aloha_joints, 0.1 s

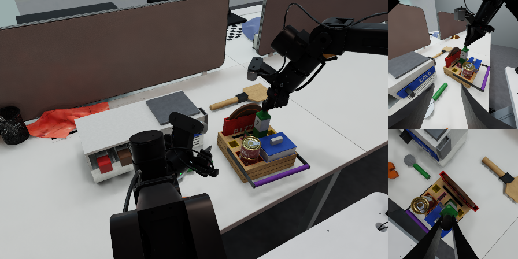R joints 24 97 89 -56 -5 -14, 359 -118 176, 32 27 -91, 65 -76 0, 17. L joints -11 70 30 22 45 18, 310 118 169, 49 -83 -26, -86 -51 -1, 49. Camera -113 349 631, 68 -35 -65, -45 -89 0
[-0.195, 1.225, 0.518, 0.376, 0.779, 0.320, 0.56, 0.412, 1.695, 1.545, -0.984, -0.088, -0.252, 0.19]

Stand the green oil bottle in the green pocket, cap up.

[-0.195, 1.225, 0.518, 0.376, 0.779, 0.320, 0.57, 0.413, 1.695, 1.522, -0.960, -0.087, -0.250, 0.00]
